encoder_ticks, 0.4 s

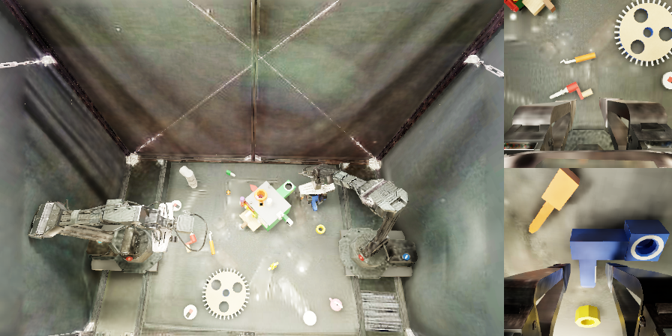R joints -56 13 30 9 62 20, 217 -281 22, -29 -5 -96, 18 -98 0, 35. L joints 0 -38 27 0 84 0, 2 254 275, 0 -29 -96, -100 0 0, 24. Camera -223 0 1250, 44 0 -90, 2 -100 1
1416,2201,2389,2145,2754,2274,35,2045,1617,2352,2046,2999,2044,24

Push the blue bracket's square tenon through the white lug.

1411,2187,2373,2144,2777,2273,38,2045,1617,2352,2046,2999,2044,24
